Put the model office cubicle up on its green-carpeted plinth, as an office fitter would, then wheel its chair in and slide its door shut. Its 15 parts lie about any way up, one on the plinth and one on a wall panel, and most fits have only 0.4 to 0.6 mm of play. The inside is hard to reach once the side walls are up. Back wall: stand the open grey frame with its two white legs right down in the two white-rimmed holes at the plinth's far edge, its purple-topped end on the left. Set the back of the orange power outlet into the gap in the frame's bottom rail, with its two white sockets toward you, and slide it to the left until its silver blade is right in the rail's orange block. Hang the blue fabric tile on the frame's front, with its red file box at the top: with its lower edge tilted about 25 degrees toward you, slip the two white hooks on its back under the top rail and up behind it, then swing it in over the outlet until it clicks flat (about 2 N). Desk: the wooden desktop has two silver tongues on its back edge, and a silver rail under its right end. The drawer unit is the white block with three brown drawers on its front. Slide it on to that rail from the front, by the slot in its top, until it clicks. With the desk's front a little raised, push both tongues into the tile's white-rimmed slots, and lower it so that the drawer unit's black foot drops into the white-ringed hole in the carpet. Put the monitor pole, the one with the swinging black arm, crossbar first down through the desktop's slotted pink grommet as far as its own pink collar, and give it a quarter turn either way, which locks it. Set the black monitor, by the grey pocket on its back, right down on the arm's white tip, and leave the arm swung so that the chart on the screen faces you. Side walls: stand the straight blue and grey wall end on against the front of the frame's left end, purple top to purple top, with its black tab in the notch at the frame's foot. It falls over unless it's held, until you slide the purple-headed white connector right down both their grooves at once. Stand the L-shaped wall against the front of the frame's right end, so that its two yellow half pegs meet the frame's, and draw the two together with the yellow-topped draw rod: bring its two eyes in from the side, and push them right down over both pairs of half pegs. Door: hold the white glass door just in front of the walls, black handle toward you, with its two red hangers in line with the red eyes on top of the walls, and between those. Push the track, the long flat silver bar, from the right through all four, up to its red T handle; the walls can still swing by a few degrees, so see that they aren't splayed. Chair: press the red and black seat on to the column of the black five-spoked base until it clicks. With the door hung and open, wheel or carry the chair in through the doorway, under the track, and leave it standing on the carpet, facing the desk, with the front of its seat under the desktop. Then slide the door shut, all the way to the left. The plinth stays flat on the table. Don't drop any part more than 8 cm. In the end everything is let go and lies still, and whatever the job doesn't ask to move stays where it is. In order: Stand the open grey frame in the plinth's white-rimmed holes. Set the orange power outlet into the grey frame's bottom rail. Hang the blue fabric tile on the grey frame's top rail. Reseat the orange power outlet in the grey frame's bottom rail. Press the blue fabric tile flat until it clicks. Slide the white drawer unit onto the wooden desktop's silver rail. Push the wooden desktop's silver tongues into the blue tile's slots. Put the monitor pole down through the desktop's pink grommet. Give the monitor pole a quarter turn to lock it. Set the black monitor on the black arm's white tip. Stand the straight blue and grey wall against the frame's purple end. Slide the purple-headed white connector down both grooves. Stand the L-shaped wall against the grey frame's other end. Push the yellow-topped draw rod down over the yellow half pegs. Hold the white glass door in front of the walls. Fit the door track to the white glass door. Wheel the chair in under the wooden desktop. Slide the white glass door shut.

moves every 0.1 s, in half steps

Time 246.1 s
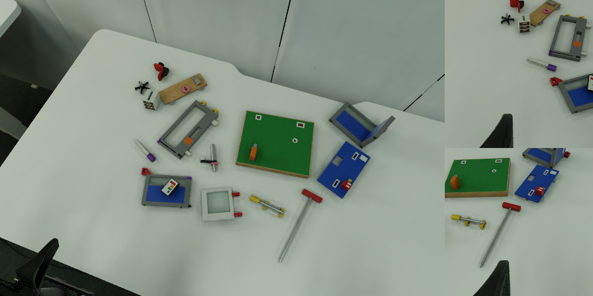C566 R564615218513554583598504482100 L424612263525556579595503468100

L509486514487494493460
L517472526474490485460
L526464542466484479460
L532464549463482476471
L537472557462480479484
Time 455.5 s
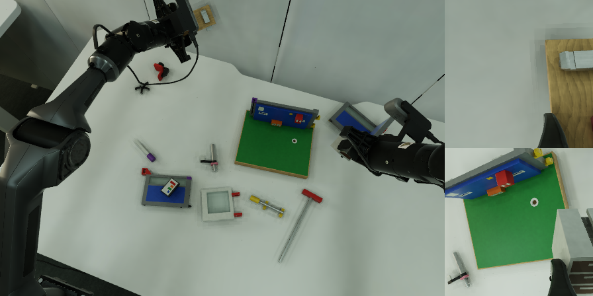C566 R566639308476585546580545460033 L479637397544551574537565433049

L515352522538490480490
L515352522536490482490
L515354522536488480490
L500500500500500500490
hold
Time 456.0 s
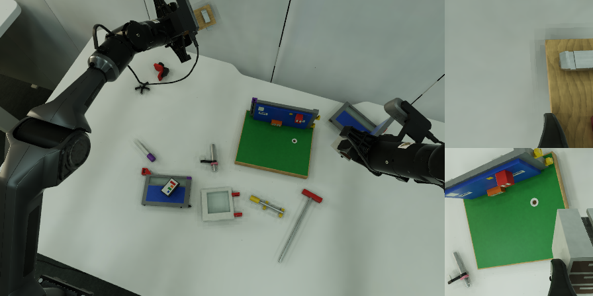C566 R566639308476585546580545460033 L480637397544551574537565433049

L501484502
L501484502
R492488528512498505490 L500484494
R484478555524496509490 L500484487
R484476562528496508490 L498484488
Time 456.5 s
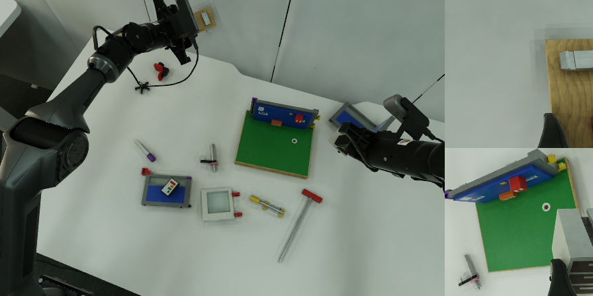C566 R564637312472581551578550463033 L480638395544551574536565433049

R492482547520498504490 L497480484505498496490
R500490525511500501490 L494478481505496496490
R500494515 L493478477506496500490
R501496510 L492478473506496500490
R501498510 L488482476512498511490
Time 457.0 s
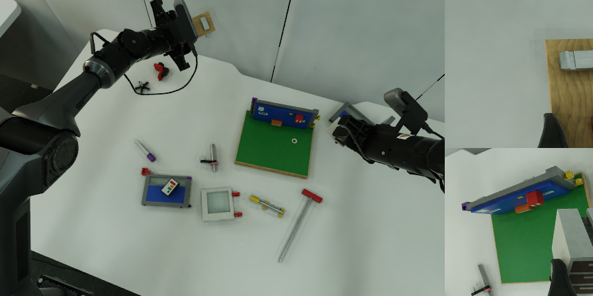C566 R563636315471578555577553466033 L479637391544551574536566434049

R501498510 L485486480517496522490
R501498508 L488484487524496530490
R499498504 L491480490530498535490
L498472492535502537490
L500466494537506539490
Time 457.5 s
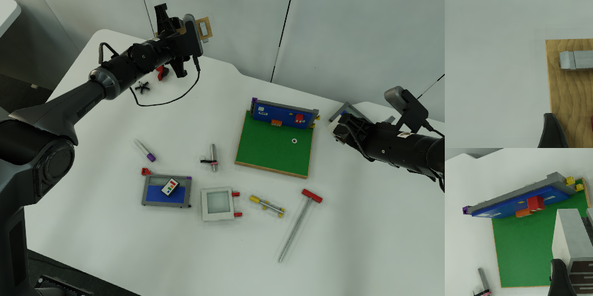C566 R563636316471577556578553467033 L478637387534547582520581445049

L508458491539508536490
L515452489541510535490
L524446484543514528490
L531444480542516527490
L542440472543518524490
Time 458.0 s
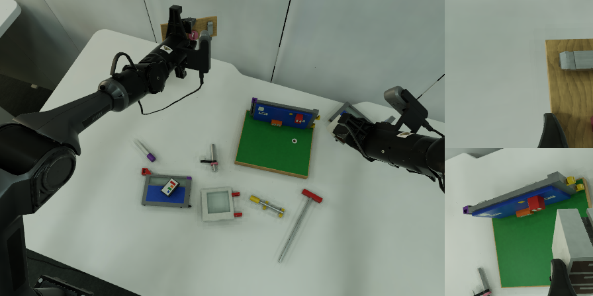C566 R563636316471577556578553467033 L483632384533533588494594468049

L549440468543520522490
L555438462544524520490
L560438458543526518490
L566442458540528515490
L575446459540530513490
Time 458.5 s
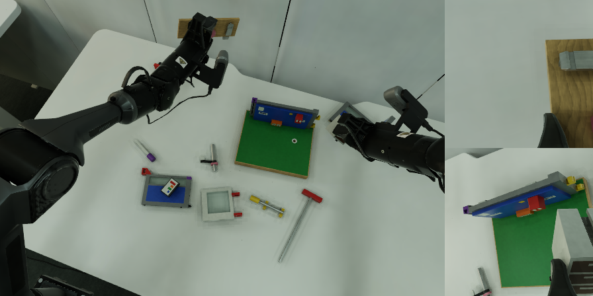C566 R563636316471577556578553467033 L495624377546515587477597495049

L554456470530522507490
L558466477527522506490
L568476483527524506490
L563480486523522505490
L572482481525524505490
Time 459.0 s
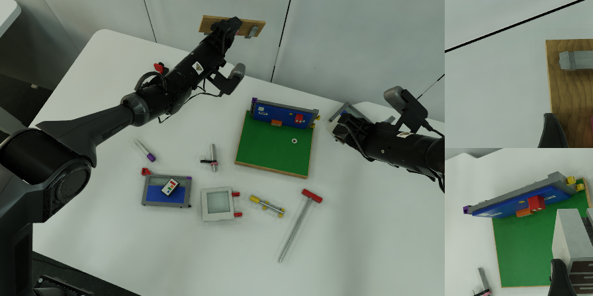C566 R563636316471577556578553467033 L508620373560505580471594516049

L577482478527526506490
L567482481524524503490
L571488473525526505490
L574490470527526504490
L564490471524524503490
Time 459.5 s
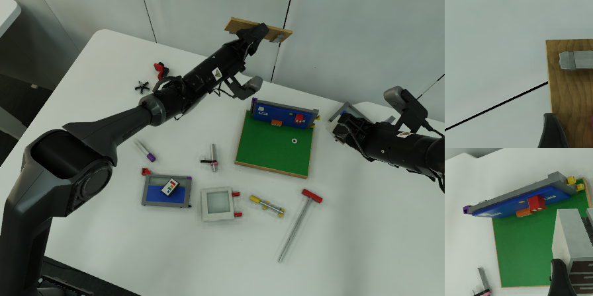C566 R563636316471577556578553467033 L522621370573497569470589535049

L568494464525526505490
L571496459525528505490
L561496462522524503490
L563502455523526505490
L566506450523528505490
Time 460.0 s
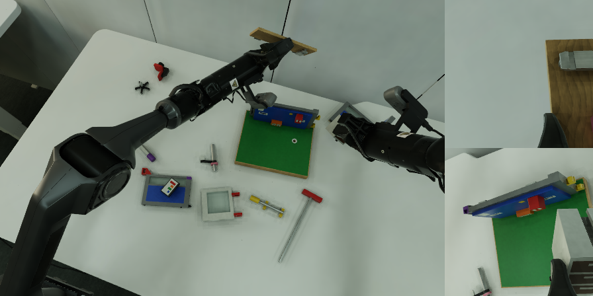C566 R563636316471577556578553467033 L535623363584492554473581553049

L557504455520526504490
L557510448521528506490
L559514441523530505490
L552512446521526506490
L551518442521528506490
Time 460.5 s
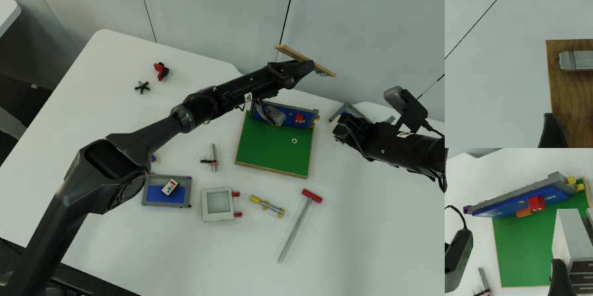C566 R563636316471577556578553467033 L547628353593491537479571568049

L550520438521528506490
L545520442519526507490
L537520444516524505490
L529514451514520504490
L523508459511516503490
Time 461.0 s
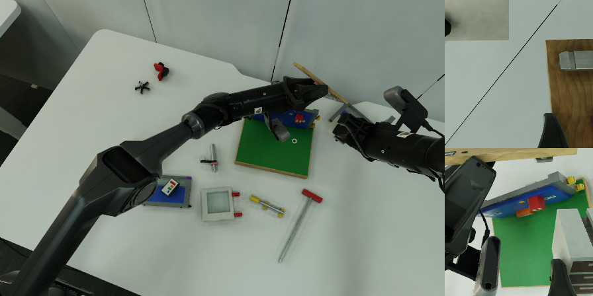C566 R563636316471577556578553467033 L555633344598494521487561578049

L517504467509512501490
L512496471506510500490
L509490474504508499490
L505488475504506499490
L503488476504504499490
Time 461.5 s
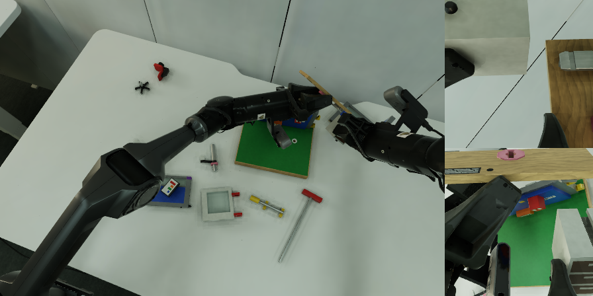C566 R563636316471577556578553467033 L557635339598495517489559580049

L503484476506504498490
L503476478505504496490
L503472482503504495490
L501474489
L498476494
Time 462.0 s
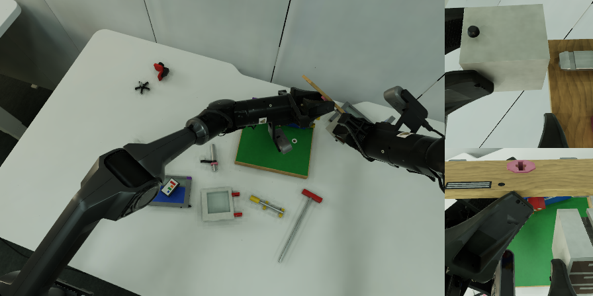C566 R563636316471577556578553467033 L558635336599496514490558581049

L499478496
L497478497
L499478496
L499482498
L499488498
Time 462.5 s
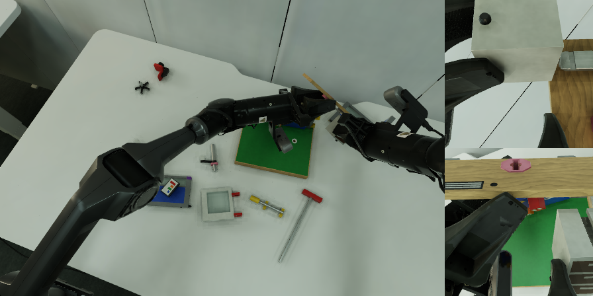C566 R563636316471577556578553467033 L558633336599495514492558581049

L500494500
hold
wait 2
R501498504
R504496507
R506494511503500501490
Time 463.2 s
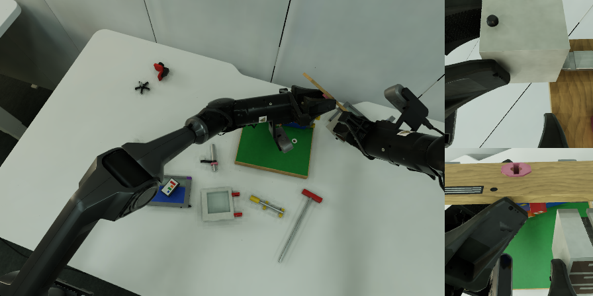C566 R563635317471577557578553467033 L558633336599494514492558581049

R507494508
R506498506
R506502506
R504506505
R504508505
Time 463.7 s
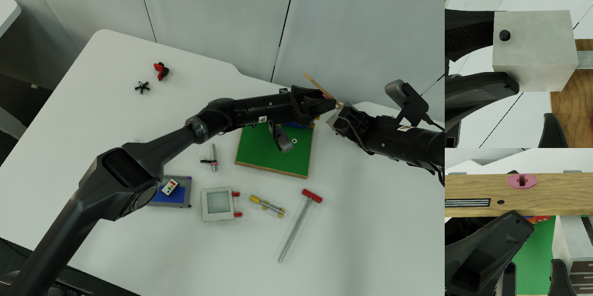C566 R563634320471576558578554468033 L557633336599494514492558581049

R504506501
R506506500
R506506498
R506506498
R506506498
R506506498
R504506499
R502504499
R502504499
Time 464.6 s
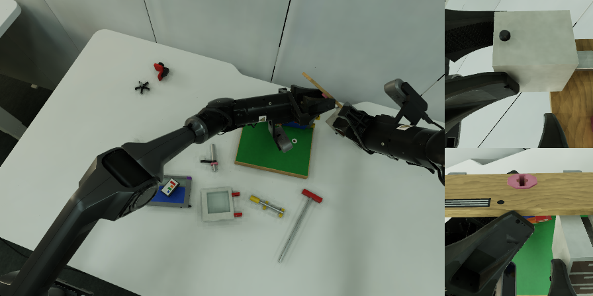C566 R563635320471576558578554468033 L557633336599495514491558581049

R502504499
R501504497
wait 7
R504504499
R508506498499502503490
R506506500
R505506503
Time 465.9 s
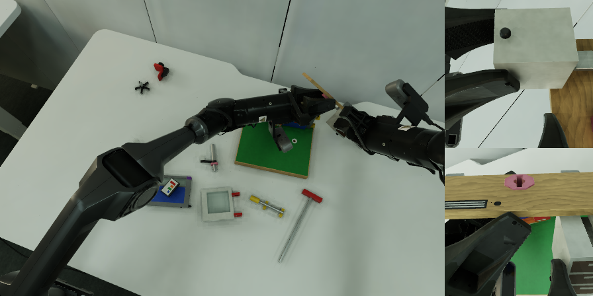C566 R564635320470576557577555467033 L558633336599494514492558581049

R503504503
L497502503
R497498503 L493504511
R496496501 L492504513
R496496501 L492504513
R496496501 L493504511
R496496501 L496504508
R498496501 L495504506
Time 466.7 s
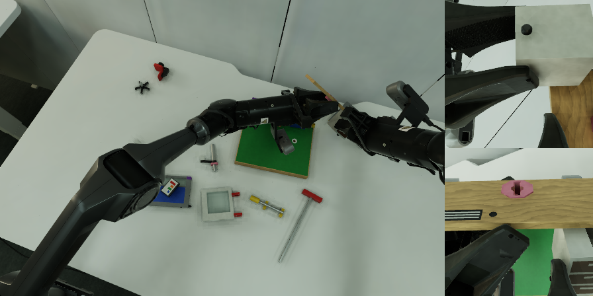C566 R565636320470577557577555466033 L559632334599494512494558581049

R501496502 L495504506
L495504506
L497504505
L497504505
L497504505
L497502505
L497502505
L499502504
L499504504
L499504503
L499504503
L499504503
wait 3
R498506507
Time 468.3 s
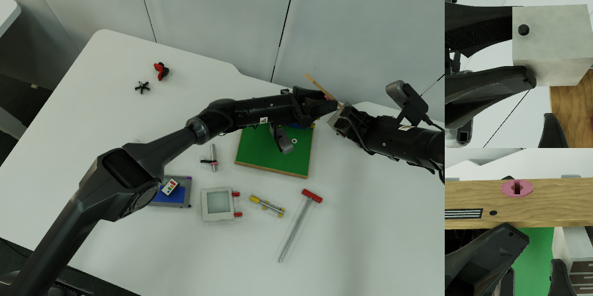C566 R564636320470576557577555467033 L558632335599494513493557582049

R497512516501502497490
R497518522
R500520525 L503500495
R502520527 L506496492
R503522529 L507496489
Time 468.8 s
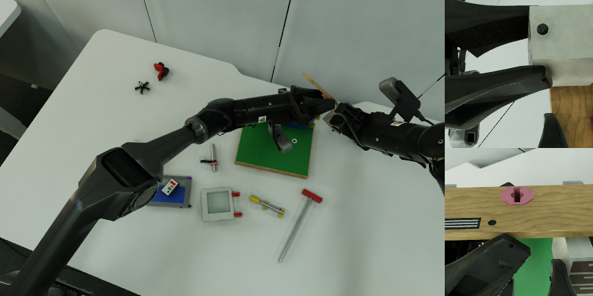C566 R563638324470576558577555467033 L557633336599495515491558581049

R503520529 L505496490
R503520529 L504494492
R503520529 L503494495
R505520528 L503494495
R504514520 L502494493
